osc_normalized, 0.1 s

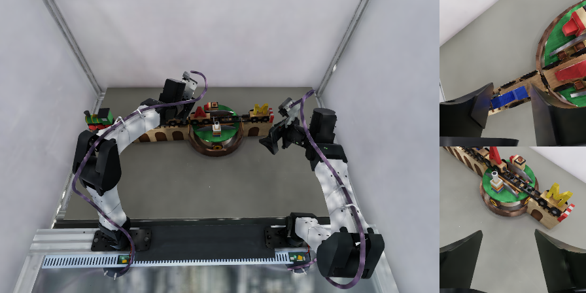R 294 -216 249, 66 67 -34, 71 -70 1, 84. L 475 123 172, 78 -8 -62, -37 -86 -34, 56. Camera -184 -23 902, 54 -2 -84, -2 -100 2

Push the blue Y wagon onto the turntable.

[0.000, 0.000, 0.000, 0.000, 0.000, 0.000, -1.00, 0.001, -0.015, 0.003, -0.003, -0.007, -0.004, -0.31]
